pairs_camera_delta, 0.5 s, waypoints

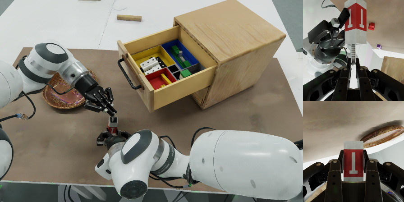R -159 120 815, -34 -31 89, -93 0 -36, 32. L -146 42 754, 70 72 1, 52 -51 69, 12. Camera 862, 0 -57 -82

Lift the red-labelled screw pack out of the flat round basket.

R: grip=-11 | L: position x=-5 y=+14 z=+15 rotation rx=+2.2 ry=+0.0 rz=-0.3 grip=-10
